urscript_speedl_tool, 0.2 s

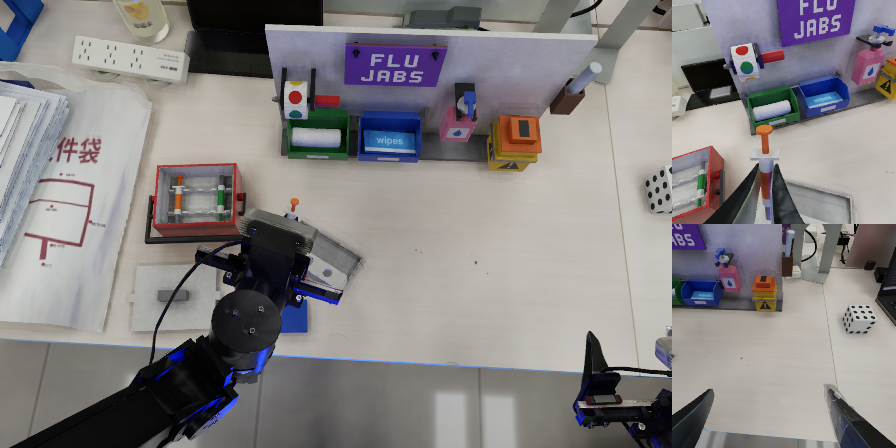R 311 550 55, -3 50 87, 100 -1 3, 83. L -52 607 200, 24 33 91, 95 9 -29, 9. Camera 759, 1 95 31, 100 -1 0

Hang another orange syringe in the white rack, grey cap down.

speedl(in_tool([0.000, 0.000, 0.000, 0.00, 0.00, 0.00]), a=5) # right
rq_move(12) # right
speedl(in_tool([-0.053, 0.074, -0.026, -0.04, 0.52, -0.14]), a=5) # left
rq_move(255) # left
